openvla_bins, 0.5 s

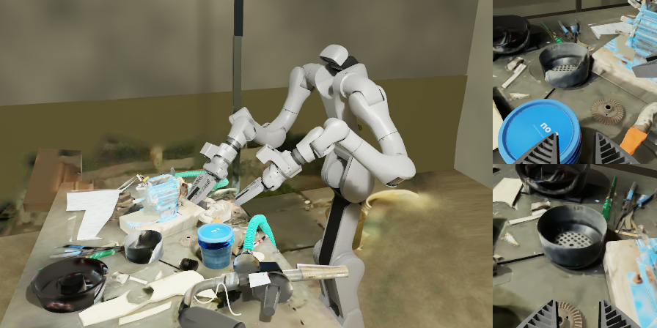R -198 128 1724, -57 80 -20, -63 -27 73, 35. L -24 121 1574, -77 58 26, 7 -33 94, 30. Camera 870, 0 -94 -34

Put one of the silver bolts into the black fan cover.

145 77 219 115 148 160 77 201 193 157 131 139 61 74
